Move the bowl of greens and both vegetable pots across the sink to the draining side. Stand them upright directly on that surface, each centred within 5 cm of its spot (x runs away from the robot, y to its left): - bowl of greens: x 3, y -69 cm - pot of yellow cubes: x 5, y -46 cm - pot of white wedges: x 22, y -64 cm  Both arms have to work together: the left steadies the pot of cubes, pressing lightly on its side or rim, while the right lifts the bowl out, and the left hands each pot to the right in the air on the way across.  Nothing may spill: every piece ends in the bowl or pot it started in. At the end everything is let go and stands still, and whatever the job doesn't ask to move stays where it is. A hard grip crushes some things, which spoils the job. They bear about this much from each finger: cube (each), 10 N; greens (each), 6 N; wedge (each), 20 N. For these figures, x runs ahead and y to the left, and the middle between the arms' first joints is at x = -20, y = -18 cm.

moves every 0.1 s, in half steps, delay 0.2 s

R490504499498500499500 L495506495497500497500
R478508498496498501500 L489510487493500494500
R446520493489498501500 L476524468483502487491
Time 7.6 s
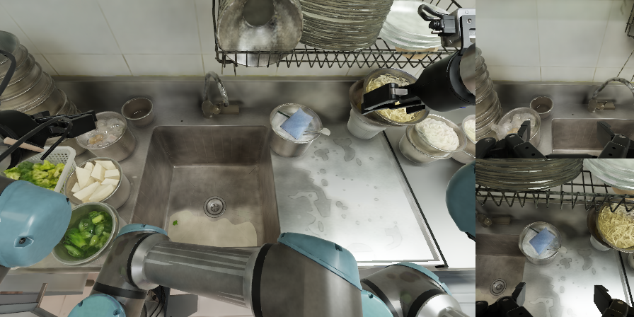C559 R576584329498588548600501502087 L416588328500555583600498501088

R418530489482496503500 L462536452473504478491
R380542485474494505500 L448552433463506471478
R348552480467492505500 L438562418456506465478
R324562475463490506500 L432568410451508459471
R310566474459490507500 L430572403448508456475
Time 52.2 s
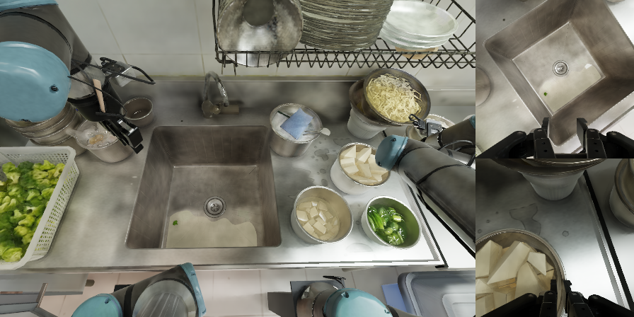C559 R630658338500597525597506476011 L437613325508600497583492444040

R502414434500500500539
R501444452500502500524
R500466469500502500520
R500482484500500500505
R502490492
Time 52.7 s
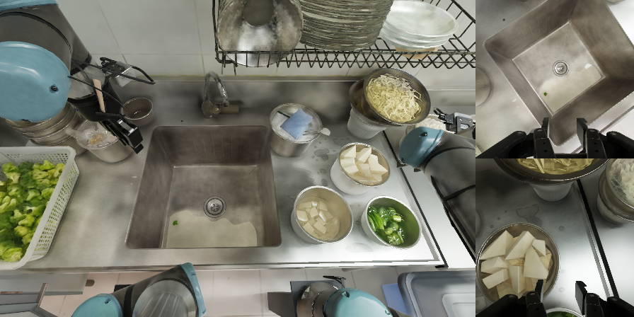C559 R631643329500597525597506476048 L437613325508600497583492444040

R501494496
hold
hold
hold
hold
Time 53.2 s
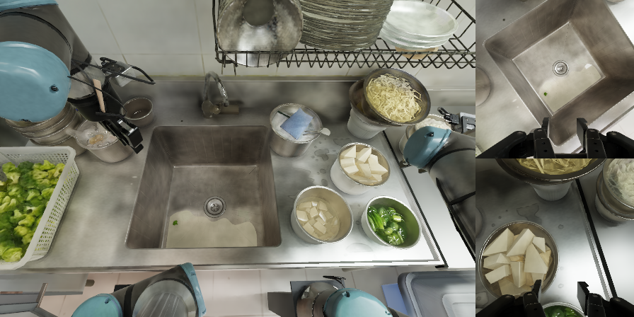C559 R631641327500597525597506477050 L437613325508600497583492444040

hold
hold
hold
hold
hold
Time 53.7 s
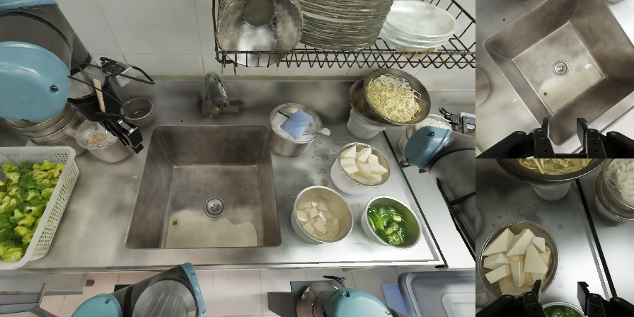C559 R631641327500597525597506477050 L437613325508600497583492444040

hold
hold
hold
hold
hold
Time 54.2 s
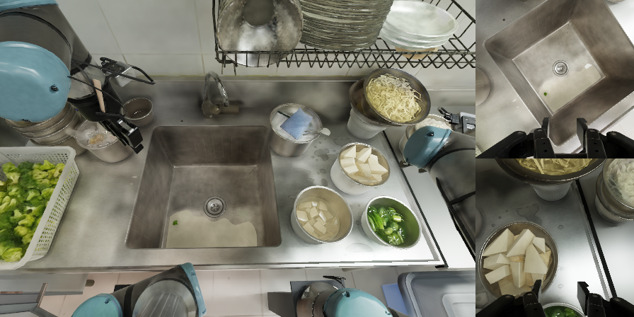C559 R631641327500597525597506477050 L437613325508600497583492444040

hold
hold
hold
hold
hold
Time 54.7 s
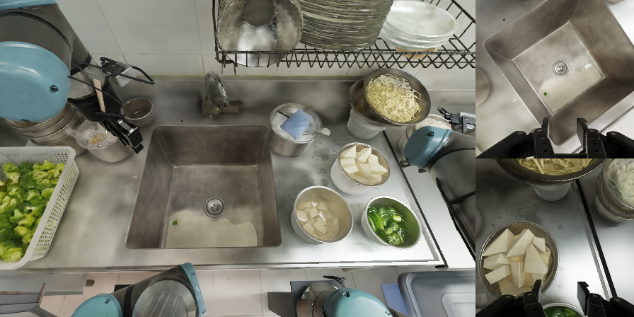C559 R631641328500597525597506477050 L437613325508600497583492444040

done
